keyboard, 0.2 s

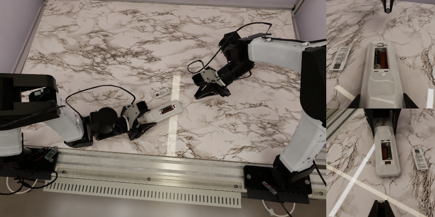R 118 648 341, -70 65 -29, -37 2 93, 9. L -47 703 283, 85 36 39, 42 -1 -91, 51. Camera 716, 0 91 41, 100 0 0

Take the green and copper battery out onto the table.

R> d24 f4 i2 e3 l4 x9 L> x41
